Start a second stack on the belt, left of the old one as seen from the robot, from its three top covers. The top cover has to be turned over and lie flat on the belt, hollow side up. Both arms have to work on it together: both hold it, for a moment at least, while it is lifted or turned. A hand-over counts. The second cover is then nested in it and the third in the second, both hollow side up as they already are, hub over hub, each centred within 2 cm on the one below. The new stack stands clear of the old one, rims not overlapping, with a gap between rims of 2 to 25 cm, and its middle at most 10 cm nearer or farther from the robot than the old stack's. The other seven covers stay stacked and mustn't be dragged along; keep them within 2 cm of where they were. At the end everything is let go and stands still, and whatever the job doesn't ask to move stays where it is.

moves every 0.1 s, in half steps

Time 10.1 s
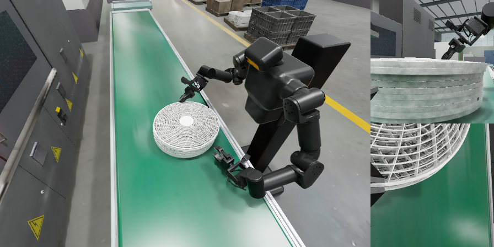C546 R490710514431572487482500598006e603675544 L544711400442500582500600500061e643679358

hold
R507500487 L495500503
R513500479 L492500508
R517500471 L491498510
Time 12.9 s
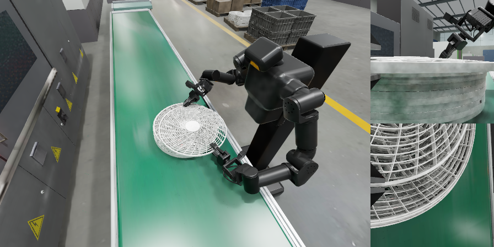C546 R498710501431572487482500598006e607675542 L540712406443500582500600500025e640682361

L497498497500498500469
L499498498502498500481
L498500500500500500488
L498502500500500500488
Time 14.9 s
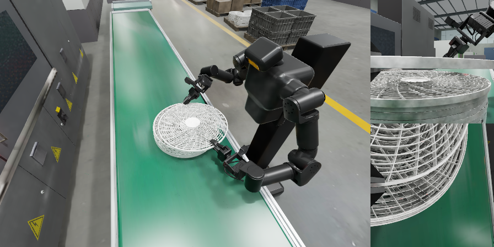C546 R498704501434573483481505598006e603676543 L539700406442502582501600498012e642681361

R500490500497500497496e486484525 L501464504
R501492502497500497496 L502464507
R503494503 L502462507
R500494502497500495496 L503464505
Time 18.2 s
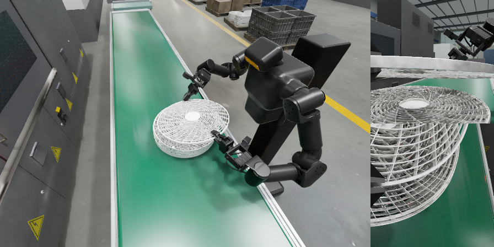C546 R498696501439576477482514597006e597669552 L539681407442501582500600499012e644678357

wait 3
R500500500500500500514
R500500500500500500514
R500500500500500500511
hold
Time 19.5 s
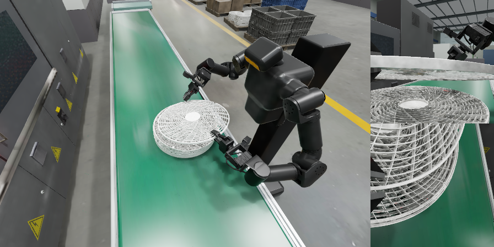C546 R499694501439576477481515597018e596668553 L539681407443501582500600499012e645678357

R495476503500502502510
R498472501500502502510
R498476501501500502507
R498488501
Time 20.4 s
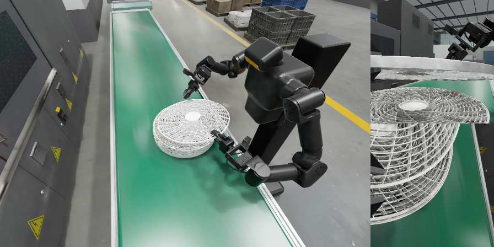C546 R498689501438575477481514597028e594666555 L539679406443500582500600500012e645678356

L514482452499494494490
L519476439501490488490
L519484449498492489490
L518486451498492489490
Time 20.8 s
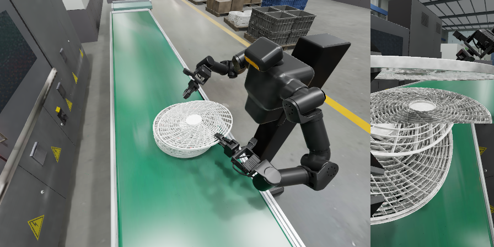C546 R498689501438575477481514597028e594666555 L542674395438502578506600502012e651672350

L519480445501490486490
L521478439499488485490
L523480440497488485490
L523478440500488484490
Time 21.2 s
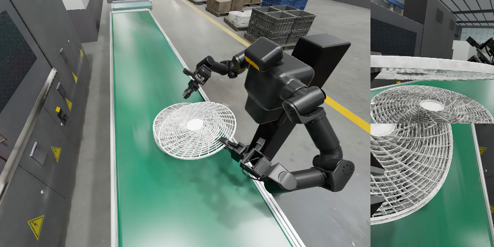C546 R498689501438575477481514597028e594666555 L545668383431507573515599505012e659664345

L522480442500490484490
L522480442499490485490
L521478437499488485490
L521478439499488485490
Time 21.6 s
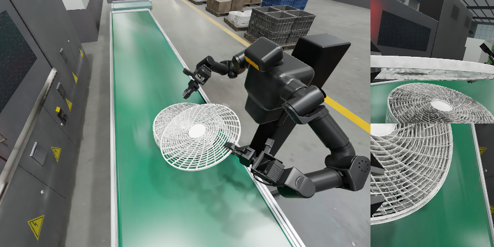C546 R498689501438575477482514597028e594666555 L549663371427512567523597508012e665657342

L522480442500490484490
L523478440500490484490
L521478439497488485490
L519478439499488485490
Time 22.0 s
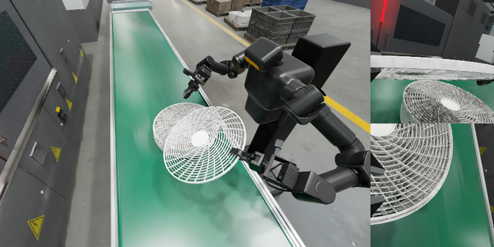C546 R498689501438575477482514597028e594666555 L553656357423520560533593513012e671648340

L521476439500488484490
L519478439500488484490
L519476439499488485490
L519476437499488485490
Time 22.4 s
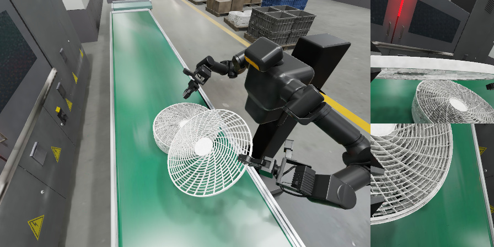C546 R498689501438575477482514597028e594666555 L557651345420527554542589517012e675643340

L519476437501488486490
L519474437501488486490
L519474437500488484490
L516476442499490485490
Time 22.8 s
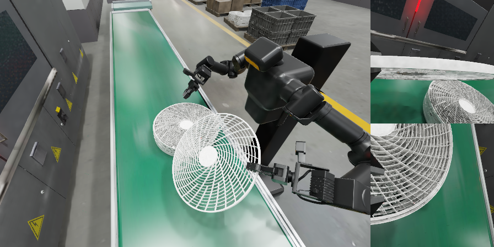C546 R498689501438575477482514597028e594666555 L561645332419534548549584523012e677638340

L511486464500494492490
L509488469499494494490
L509488469500494492490
L508488469499496494490
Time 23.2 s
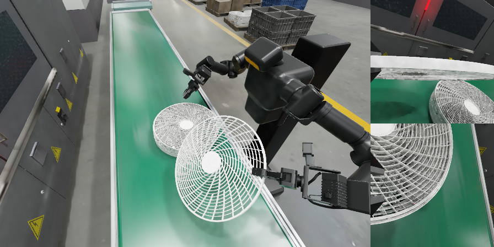C546 R498689501438575477482514597028e594666555 L563642326419538544552581526012e678636339

L506490477499496494490
L505492481499496496490
L504494484499498496490
L503496486
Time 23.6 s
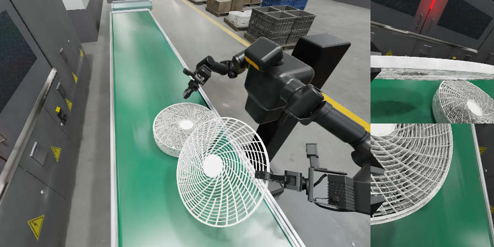C546 R498689501438575477482514597028e594666555 L564640322419540543554580527012e677635338

L503496488499498498490
L503496488
L505496489499498496490
L504496491
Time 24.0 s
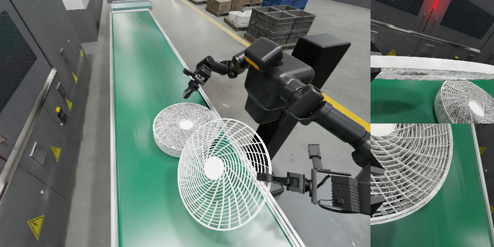C546 R498689501438575477482514597028e594666555 L565639320419541541555579528012e678634339

L501498496527486484490
L500500498555472470490
L503506503571464460490
L503506505583458456490e520480513
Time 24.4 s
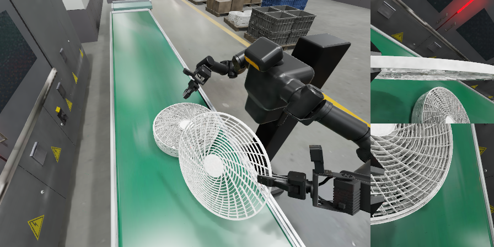C546 R498689501438575477482514597028e594666555 L565639319419541541557543570012e681631340

L503504505583458454490e510480502
L503500505585458455490
L501498504583458454490
L500498502583458454490
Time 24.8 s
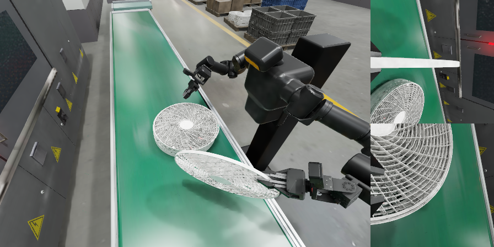C546 R498689501438575477482514597028e594666555 L565640320419542541535480591012e681627339

L499494498580458458490
L499494496545478476490
L500496492550476473490
L497498495561468469490
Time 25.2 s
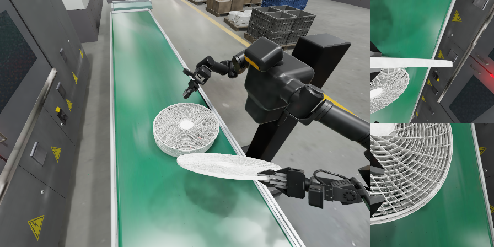C546 R498689501438575477482514597028e594666555 L565639320419542541501431572012e676621334

L499500494561468468490
L502506492534482479490
L501512494510496494490
hold
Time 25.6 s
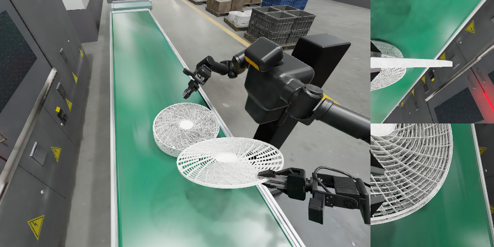C546 R498689501438575477482514597028e594666555 L565640320420543541485418555012e675616333

hold
L499496498
L499496498
hold
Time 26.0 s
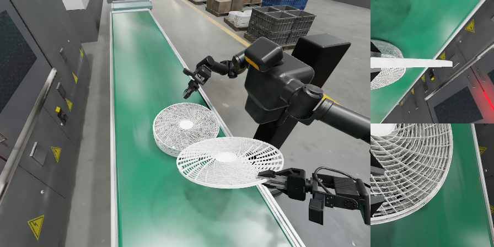C546 R498689501438575477482514597028e594666555 L565640320419542541485418555012e675616333

hold
hold
hold
L504516493504496501490
L508534483506492501490
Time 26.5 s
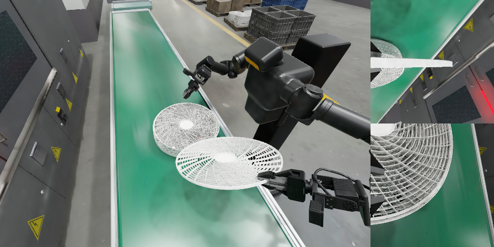C546 R498689501438575477482514597028e594666555 L565641318418541540485417554012e676617333

L516554475510490500490
L519560472514488503490
L520562470514486503490
L520562470514486503490
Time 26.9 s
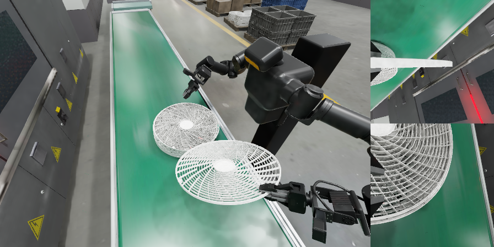C546 R498689501438575477482514597028e594666555 L569653312414535536483412545012e678620335

L518562469514488503490
L518562469514488503490
L520562470514486503490
L520564470514486503490
